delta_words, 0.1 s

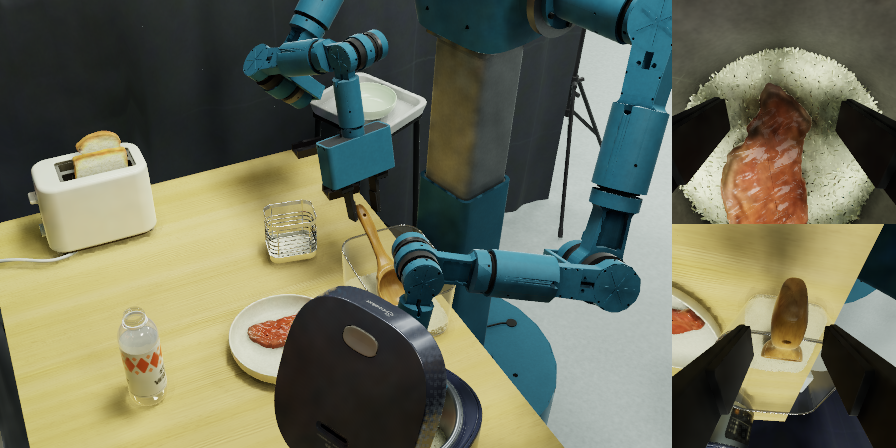R 54 1011 1310, 14 97 -21, 83 0 56, 46. L 61 1068 792, -19 95 -24, -77 1 64, 72. Base. Head -3 53. Camera 1170, 0 62 78, 100 0 0

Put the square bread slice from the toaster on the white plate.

R left 10 up 34 away 7 cw 1 open 1 L right 2 up 39 away 5 tipnear 1 tipleft 1 close 1 B500500500 E501500
